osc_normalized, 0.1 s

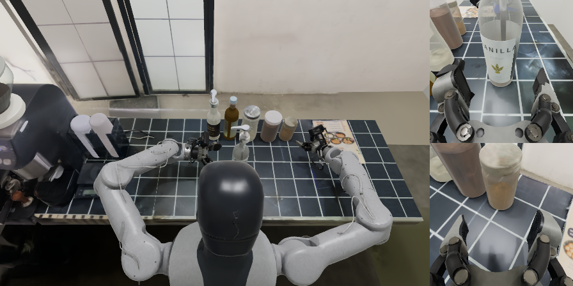R 597 -434 109, 80 46 -38, 50 -87 0, 90. L 468 -8 140, 0 -99 -14, -100 -1 1, 90. Camera -135 33 1117, 57 -1 -82, 0 -100 1

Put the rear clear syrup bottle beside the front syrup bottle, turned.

[0.000, 0.000, 0.000, 0.000, 0.000, 0.000, -0.51, -0.001, 0.002, -0.004, 0.000, 0.000, 0.000, -0.49]
